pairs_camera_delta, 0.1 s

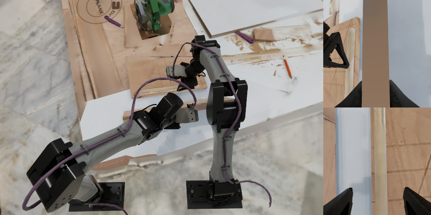R 75 -108 868, -48 39 78, -14 -92 38, 55. L 69 11 752, 48 -19 86, 15 98 14, 22. Camera 829, -1 -40 -92

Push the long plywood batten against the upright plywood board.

R: position x=-5 y=+15 z=+23 rotation rx=-1.9 ry=-0.3 rz=-1.2 grip=-1 | L: grip=-22
